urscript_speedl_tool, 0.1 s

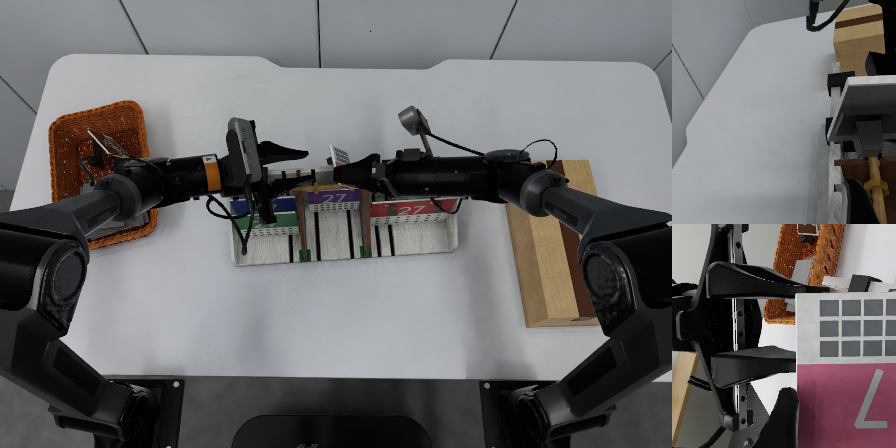R 28 661 339, -92 36 17, 39 86 31, 71. L -47 654 353, 91 30 31, 23 25 -94, 32. Camera 877, 1 93 37, 100 -1 0

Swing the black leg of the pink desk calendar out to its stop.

speedl(in_tool([0.000, 0.000, 0.000, 0.00, 0.00, 0.00]), a=5) # right
rq_move(177) # right
speedl(in_tool([0.008, -0.012, 0.039, 0.00, 0.00, 0.00]), a=5) # left
rq_move(170) # left
